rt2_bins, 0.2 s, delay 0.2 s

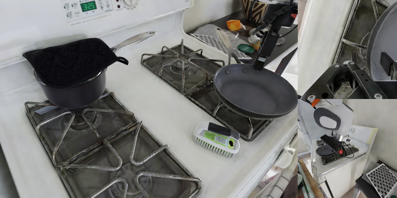R 345 -94 84, -5 38 -92, -11 92 38, 44. Camera 332 509 420, 39 -60 -69, -82 -57 3

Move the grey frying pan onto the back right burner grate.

0 128 129 127 128 128 128 128
